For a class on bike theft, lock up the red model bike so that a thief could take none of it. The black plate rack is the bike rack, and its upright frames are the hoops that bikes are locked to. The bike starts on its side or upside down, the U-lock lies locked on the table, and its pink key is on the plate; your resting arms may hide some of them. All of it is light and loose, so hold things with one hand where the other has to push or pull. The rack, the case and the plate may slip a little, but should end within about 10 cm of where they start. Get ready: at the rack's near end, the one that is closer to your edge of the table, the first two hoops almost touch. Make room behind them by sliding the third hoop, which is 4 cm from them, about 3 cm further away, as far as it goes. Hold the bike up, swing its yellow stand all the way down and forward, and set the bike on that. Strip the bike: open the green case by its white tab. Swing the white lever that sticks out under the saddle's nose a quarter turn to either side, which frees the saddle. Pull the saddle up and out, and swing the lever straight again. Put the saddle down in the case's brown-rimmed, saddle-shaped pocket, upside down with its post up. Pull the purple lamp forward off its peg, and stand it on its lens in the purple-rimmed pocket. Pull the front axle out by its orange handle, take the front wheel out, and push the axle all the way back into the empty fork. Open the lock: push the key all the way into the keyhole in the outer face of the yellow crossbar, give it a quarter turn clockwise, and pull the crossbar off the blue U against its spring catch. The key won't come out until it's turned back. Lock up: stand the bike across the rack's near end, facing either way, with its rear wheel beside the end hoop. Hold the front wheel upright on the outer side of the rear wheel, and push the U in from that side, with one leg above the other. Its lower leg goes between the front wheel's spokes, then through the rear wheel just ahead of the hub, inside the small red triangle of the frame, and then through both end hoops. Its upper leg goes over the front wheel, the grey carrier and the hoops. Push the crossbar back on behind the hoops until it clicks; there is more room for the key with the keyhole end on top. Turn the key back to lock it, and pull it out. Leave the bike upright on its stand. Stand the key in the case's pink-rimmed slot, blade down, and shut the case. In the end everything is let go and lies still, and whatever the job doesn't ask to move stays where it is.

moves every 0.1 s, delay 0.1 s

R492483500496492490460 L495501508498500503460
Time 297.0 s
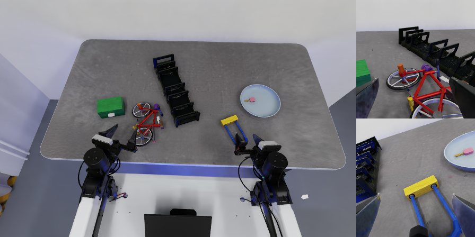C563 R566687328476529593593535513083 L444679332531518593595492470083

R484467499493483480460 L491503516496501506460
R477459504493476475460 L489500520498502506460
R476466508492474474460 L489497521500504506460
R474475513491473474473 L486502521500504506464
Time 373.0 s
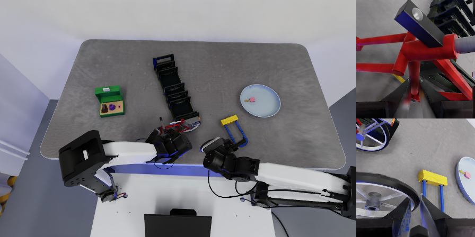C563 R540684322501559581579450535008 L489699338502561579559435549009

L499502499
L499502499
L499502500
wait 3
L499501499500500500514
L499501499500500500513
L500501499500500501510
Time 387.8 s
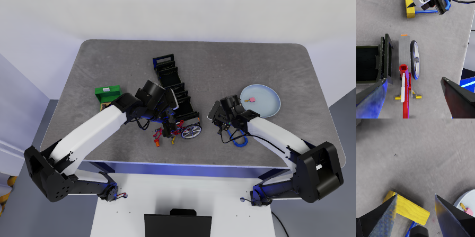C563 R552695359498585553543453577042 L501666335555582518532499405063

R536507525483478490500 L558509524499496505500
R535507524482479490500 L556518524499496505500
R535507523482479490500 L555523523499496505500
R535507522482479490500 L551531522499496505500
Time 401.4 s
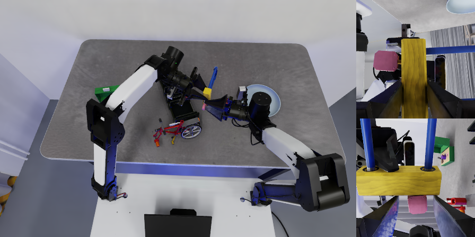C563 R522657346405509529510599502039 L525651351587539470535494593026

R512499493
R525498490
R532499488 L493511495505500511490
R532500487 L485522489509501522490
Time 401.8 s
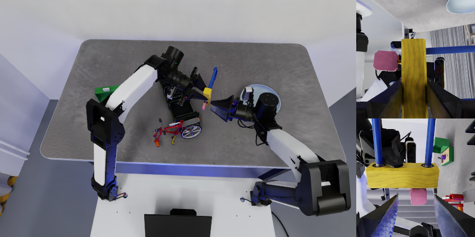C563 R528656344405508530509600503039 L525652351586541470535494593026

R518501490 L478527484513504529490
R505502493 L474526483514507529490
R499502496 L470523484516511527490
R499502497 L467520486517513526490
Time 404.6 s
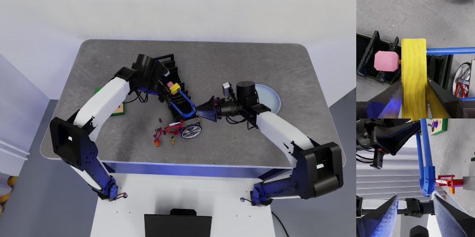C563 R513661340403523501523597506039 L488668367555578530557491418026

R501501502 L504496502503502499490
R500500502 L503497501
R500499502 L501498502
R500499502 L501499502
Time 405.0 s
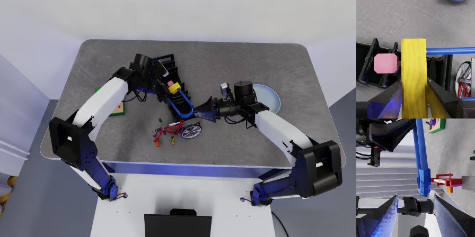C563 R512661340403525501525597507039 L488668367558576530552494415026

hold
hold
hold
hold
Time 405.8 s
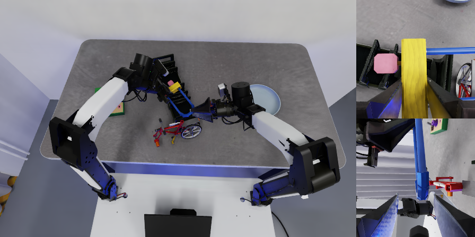C563 R508664340402522500522597511039 L488667367558576530552494415026

R490505501504498504500
R497500500
hold
hold
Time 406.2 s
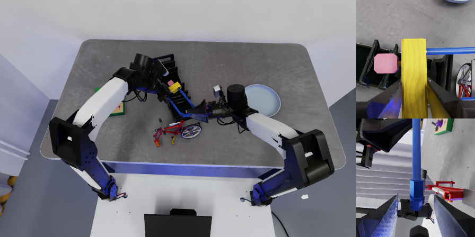C563 R506666341402519499519597515039 L488667367558576530552494415026

hold
hold
R500500499500500500461
R500500500499500500461
R500500500499500500476
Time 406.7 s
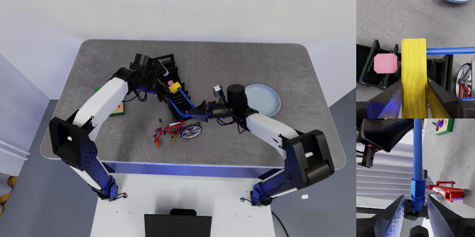C563 R506666340402519499519597515018 L488667367558576530552494415026

R500501500500500500490
R500501500500500500490
R500500500500500500490
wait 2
L500500500500500500515
L500500500500500500515
L490486495498497500512
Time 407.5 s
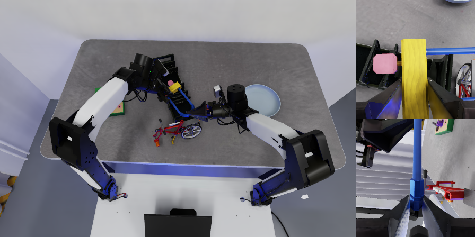C563 R506666340402519499519597514012 L489667367558575531552494415033

R500498501 L480475489496493499500
R500497501 L485477492491483497500
R499497501 L496488497486475496500
R500497500 L501498500482470496500
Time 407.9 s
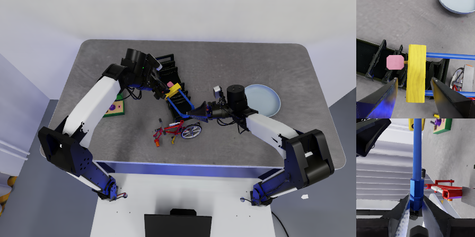C563 R506666340402520499519597513012 L485658365556575535566486426039

R500498500 L501498502482467496500
L501497503483466496500
L500498503483467496500
R502500500508500493490 L500498502483467496500
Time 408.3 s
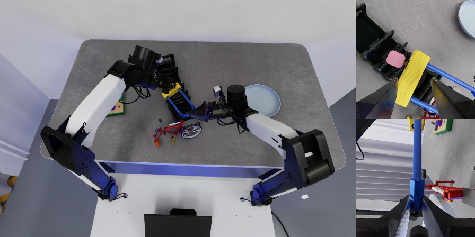C563 R506666340402519499519597514012 L487655366546579540587469462039

R505501501516501485490 L499498502483467496500
R507504501519502479490 L499498501483467496500
R508509499519502478490 L499499501482466497500
R509510499519501477490 L499499501482466497500
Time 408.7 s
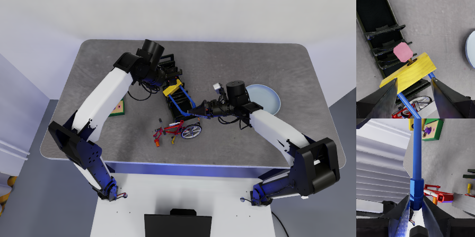C563 R507665341407536507536588532012 L489652367537584540591459500039

R509508500520501477490 L498500500482467497500
R509506501520502478490 L497500500483467498500
R509506501520502478490 L497500499483467498500
R509505502520502478490 L495503498488478500500
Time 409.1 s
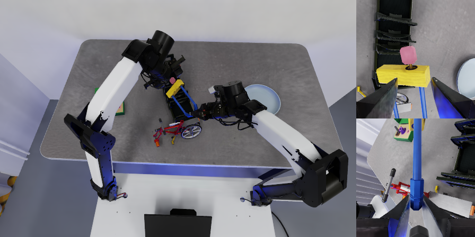C563 R511667341423559522561559553012 L492649369528590535577458548039

R509504503520502478490 L493506497493490503500
R510504504520503478490 L493506498497497504500
R511503504520503478490 L494506500499498504500
R511502504520503479490 L494505500499499504500
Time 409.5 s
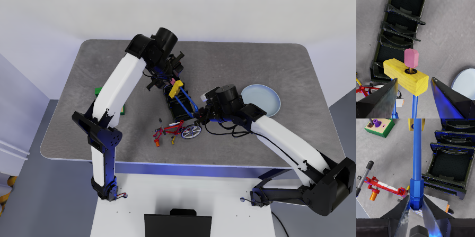C563 R513668341441570540573525564012 L491649368525591532572460556039

R512503505520504479490 L494505500499499504500
R512504505520504478490 L496504500
R512502506521504478490 L498502500
R512500506522505479490 L499501500
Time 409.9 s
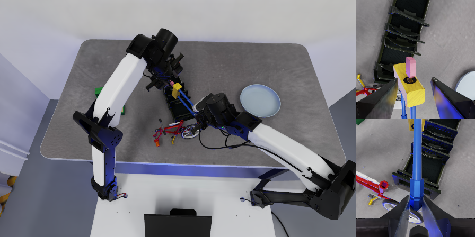C563 R515669341458572555575493566012 L490650368522592531573463557039

R512499506522505480490
R509498506515504487490
R507497506507504495490
R504497505503504499490
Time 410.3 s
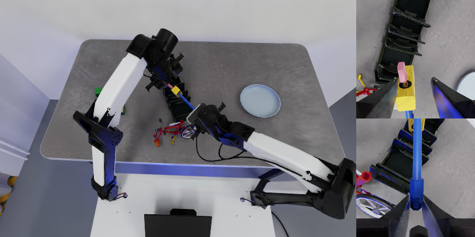C563 R518669342473566570570463561012 L490650368522592531573463557039

R504499503502503500490
R504499503502503500490
R503498503501503500490
R503499502501503500490
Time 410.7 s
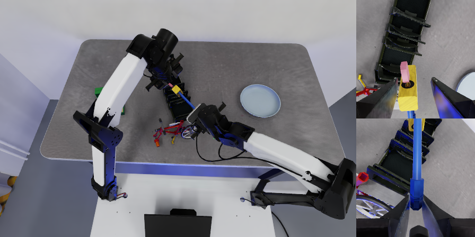C563 R518669343475565572571462560012 L490650368522592531573463557039

R502499501
hold
hold
hold
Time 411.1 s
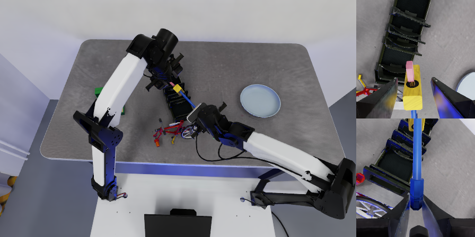C563 R519669343476565572572462558012 L490650368522592531573463557039

hold
L501507503500499499487
L502515505500499498487
L503518507500498497492
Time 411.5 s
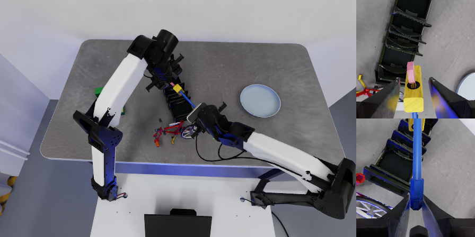C563 R519669343476564572572462558012 L490652368522593531573464558031

L504516508501498496500
L503508506501499497500
L502501503
L501498501
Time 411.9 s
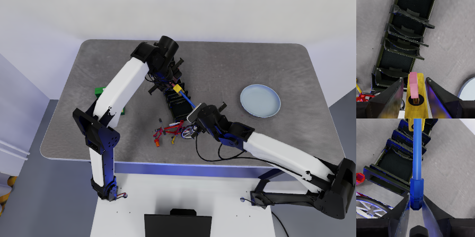C563 R519669343476565572572462558012 L491658370522592531572463559026

L501498501
L501498500
L501498500
hold
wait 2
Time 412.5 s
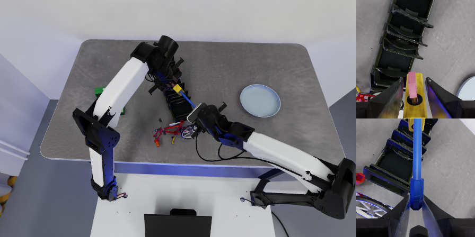C563 R519669343476565572572462558012 L491658370523592531571462559026

hold
L500500500500500500474
L500500500500500500474
L500500500500500500488
L500500500500500500494
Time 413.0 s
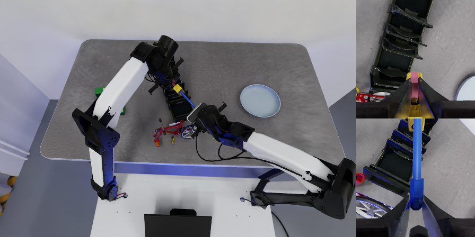C563 R519669343476565573572461558012 L491658370524592531571462559007

L501501499500500500494
L503501497500500500494
R499501499495498505490 L503501498505502495494
R497501498490497510490 L502500500510503490494
R496500498487497514490 L503497502514504487494
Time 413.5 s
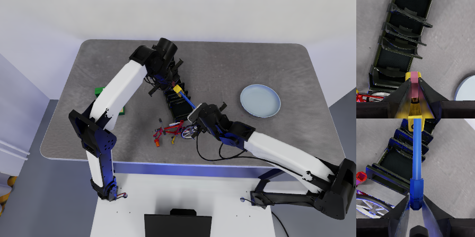C563 R519669342473567569572466561012 L491658369527590535570457558007

R497499498487497514490 L504497503514505486494
R497500497487497514490 L505497503514505487494
R497499497487497514490 L504497503514505487494
R496499497486496514490 L503497503515505487494
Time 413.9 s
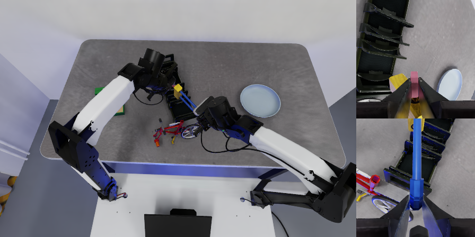C563 R517669341458571556573490567012 L491658370543577547562437546007

R496498497486496514490 L503496503515505487494
R496498497487496515490 L503496503515505487494
R496498497487496515490 L503495503515505487494
R495497497487496515490 L502495503515505487494
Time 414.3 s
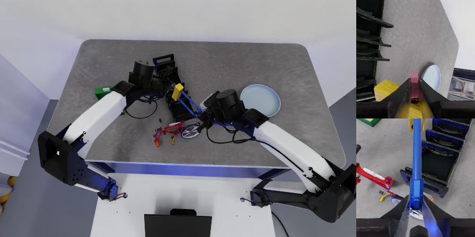C563 R517669340443571541570515570012 L492658370558559556551420531007

R495497497487496514490 L502495503515504487494
R496496497487495514490 L502494503516504486494
R496496497487495515490 L502493502516504486494
R496496497491496510490 L502493501511503491494
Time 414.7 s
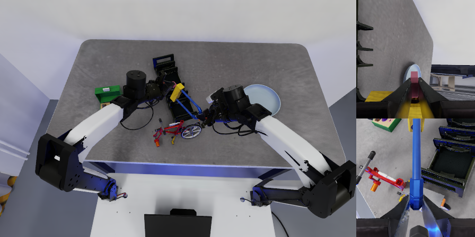C563 R516669340429565526562541567012 L492658370570534562535407512007

R497497498497498505490 L502493501505502496494
R499499499505500497490 L501496500496500505494
R501501500511501490490 L501498499489498511494
R501502500508501492490 L501501499492498509494
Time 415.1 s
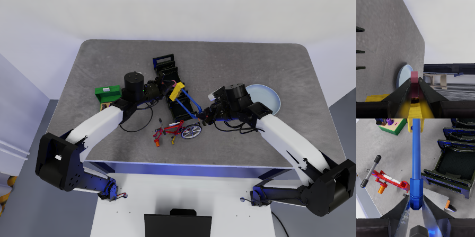C563 R516667340431566530564536568012 L492656371569538562537408515007

R500504499503499497490 L500503498497500505494
R500503498 L501502499
R500502498
R499502498
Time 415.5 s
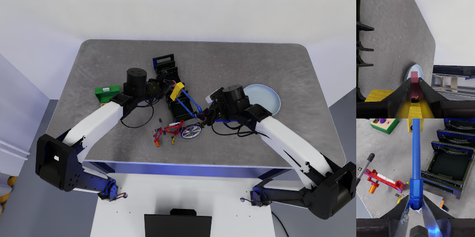C563 R516668340433567532566533568012 L492657371567542561541410518007

R499502498
hold
hold
hold
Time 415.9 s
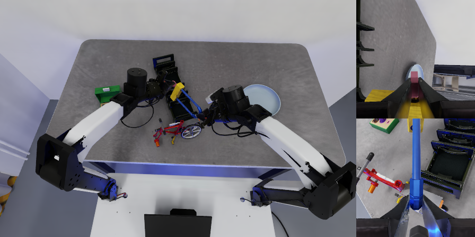C563 R516668340433567532565532569012 L492657371567543561542411517007

hold
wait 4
R501500497 L499499501
R503501496 L498499502
R507502491 L497499504
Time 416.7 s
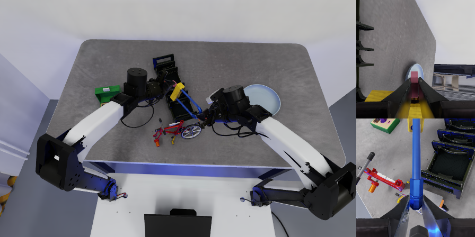C563 R516668340433566532565532569012 L492657370567543560541411517007

R510503487 L495499505
R514505482 L491499508500497500494
R517507479 L486500513501494502494
R512506485497499498490 L486500514501494502494
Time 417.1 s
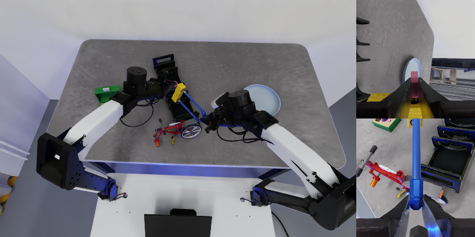C563 R521669334431565532563533570012 L491657372568543560541410517007

R506505496498501498490 L493498507
R513511483499505495490 L493498506
R523516466500509493490 L493499506
R524522457499513489490 L496500503
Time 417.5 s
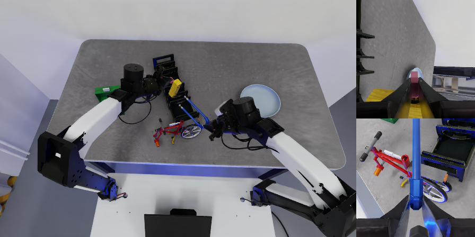C563 R524671325433567533565531569012 L488656375567543561541411518007

R521526458499516487490
R515529461499518487490 L505524496501510492494
R511529466500520487490 L510548493502518484494
R503529471501523486490 L513559490502522481494
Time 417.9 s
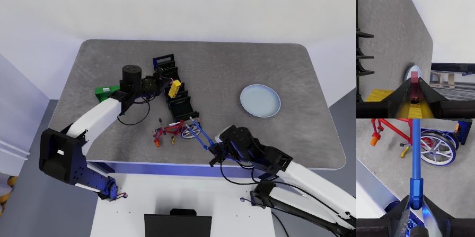C563 R527679309446575539575522562012 L489662375573539556537408515007

R498529475503525485490 L514549489504522480494
R485528486504525486490 L513539490506521480494
R474523497506524488490 L511540489506520481494
R482510505506517494490 L506521492504513488494
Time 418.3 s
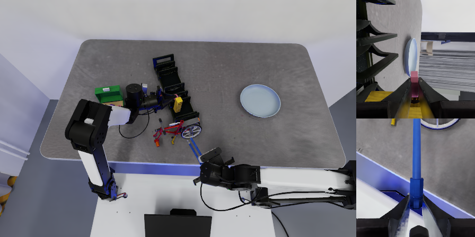C563 R520692297472584546589506544012 L494686371592518534517402507007

R497499509506510499490 L501502494503506494494
R506494511506506499490 L499492498503501498494
R507495510506504498490 L499498499
R507496509506503498490
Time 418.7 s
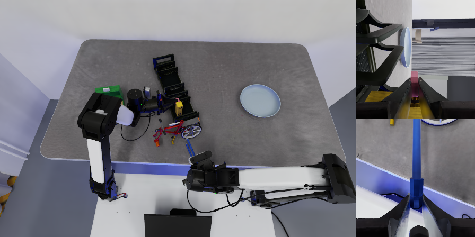C563 R516694296477585548593504536012 L495688370596510528510401502007

R507496509506503498490 L499501498
R505497507505502498490 L499501498
R503499504503501499490
R502499502
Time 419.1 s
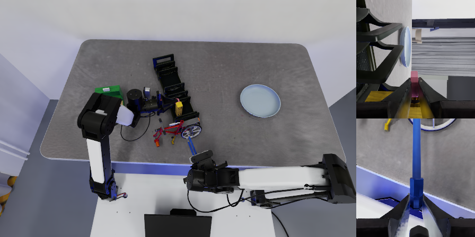C563 R518693298480583553594501534012 L495689370596510528510401503007

hold
hold
hold
hold
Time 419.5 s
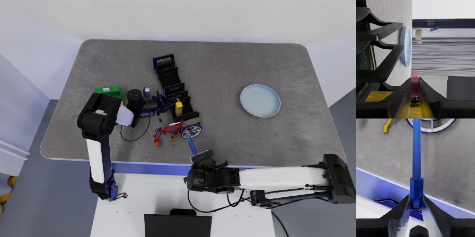C563 R518693298480582553594501534012 L495689370596510528510401503007

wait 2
R498500506 L500499501
R496499512501500500490
R494499515
R492498516
R490498516
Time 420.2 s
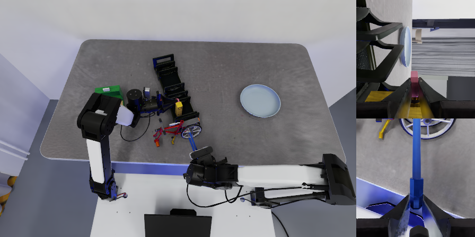C563 R518693303481582555595500533012 L495689370596510528510401503007

R489499515
R489499515
R490498515
R491499516499498503490
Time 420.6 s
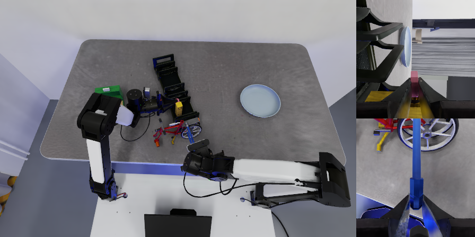C563 R515693310482582555595499532012 L495689370596510528510401503007

R491500516498498505490
R491500517498498505490
R491501517498498504490
R489500517499498502490
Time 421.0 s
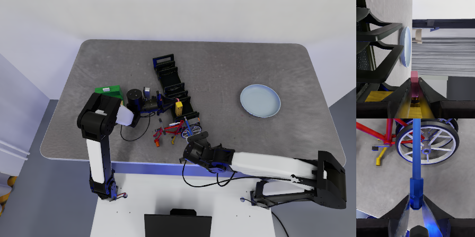C563 R514694316479582554595503532012 L495688370595510528510401503007

R487498518499498502490
R487498518499498503490
R487498518499498503490
R490498511499498502490
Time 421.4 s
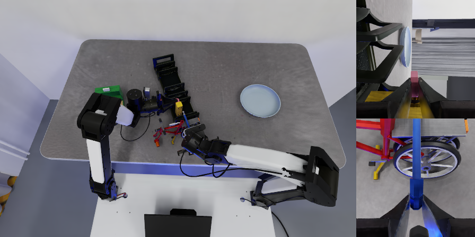C563 R512694324479582554595503532012 L495688370595510528510401503007

R493498504
R494498500
R495498500
R495498500
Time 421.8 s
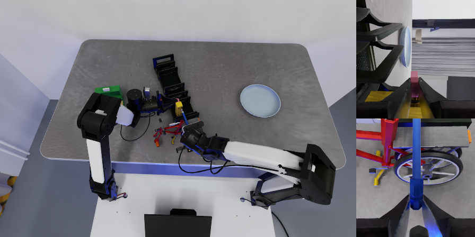C563 R510694325478582553594503533012 L495688370595510528510401503007

R497499500
R497499500
hold
hold
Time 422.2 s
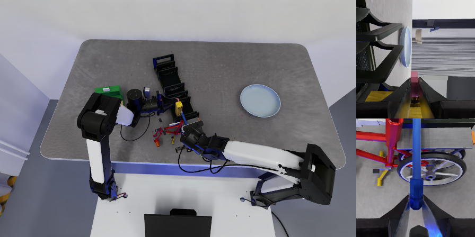C563 R510694325477582553594505534012 L495688370595510528510401503007

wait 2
R500502501
R500505502
R500505504
R500505505
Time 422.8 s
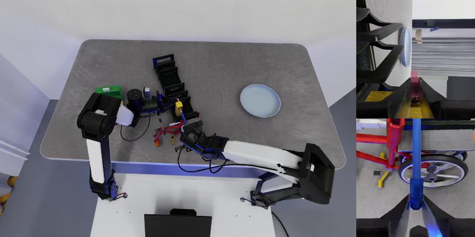C563 R509694326477582553594505534012 L495688370595510528510401503007

R499503506
R499502506
R500502503
R500502500
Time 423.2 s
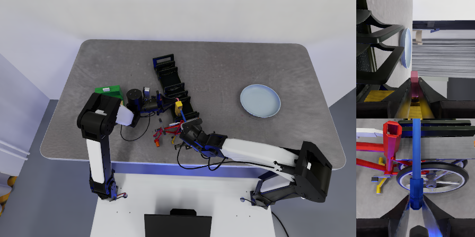C563 R508695329476581553594505534012 L495689370595511529510401504007

R501502499 L501499498
R501502498 L501500498
R501502498 L501500499
R501502498
R501502498
R501502498
R501502499
R501502499
R501502499
R501502499
R501501499
